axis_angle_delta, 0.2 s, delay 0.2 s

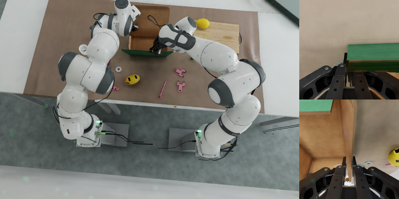R 486 21 98, -5 59 -81, -100 -3 3, 14. L 624 181 80, 21 0 -98, 0 -100 0, 6. Camera -141 -8 1182, 26 1 -97, 8 -100 1

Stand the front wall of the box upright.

right position: 0.8 -0.1 -0.9; rotation: -0.90 0.35 -0.27 2.2; gripper: 0.0
left position: -0.2 -0.2 -0.1; rotation: 0.29 0.67 -0.68 0.5; gripper: 0.0
